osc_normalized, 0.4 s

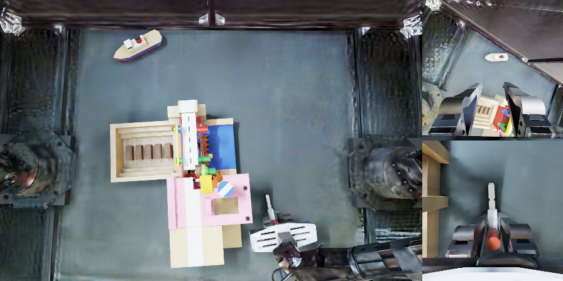R -122 -164 21, 25 3 -97, 16 -99 1, 13. L 196 361 394, 44 -24 -86, 39 -81 43, 32. Camera 0 1 699, 12 0 -99, 1 -100 0

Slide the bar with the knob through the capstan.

[-0.025, -0.003, 0.161, 0.041, 0.004, -0.079, 1.00, 0.000, 0.000, 0.000, 0.000, 0.000, 0.000, -0.06]
